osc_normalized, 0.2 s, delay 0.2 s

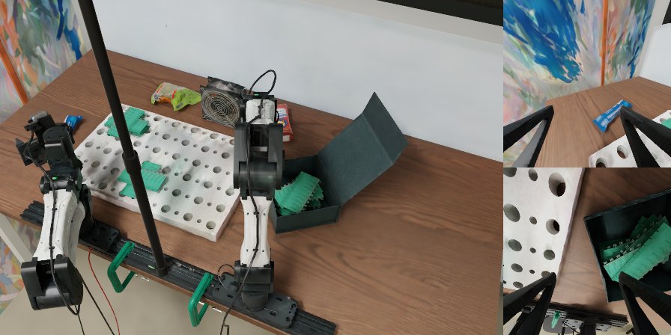R 309 -131 117, 2 -2 -100, 36 -93 2, 86. L 121 445 207, 36 93 -6, 93 -36 -6, 91. Camera -445 -429 1050, 61 26 -75, 40 -92 1

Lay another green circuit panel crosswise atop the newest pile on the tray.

[0.044, -0.144, 0.004, 0.001, 0.002, -0.138, -0.78, 0.000, 0.000, 0.000, 0.000, 0.000, 0.000, -1.00]
